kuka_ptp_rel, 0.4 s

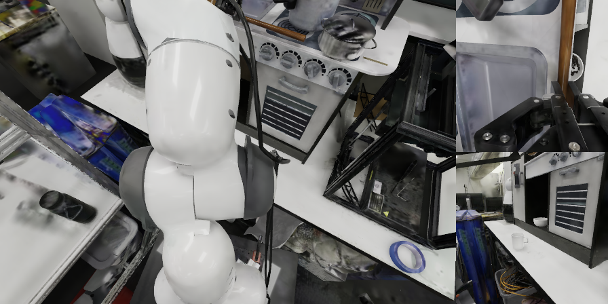R joints 12 12 2 -60 -12 91 -62, 643 103 555, 37 -13 -92, -88 27 -39, 11. Camera 30 -37 857, 50 14 -86, 26 -97 0

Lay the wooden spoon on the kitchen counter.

PTP_REL {A1 -0.26, A2 -0.58, A3 0.01, A4 -2.29, A5 0.05, A6 1.71, A7 -0.04}
GRIP(0.0)
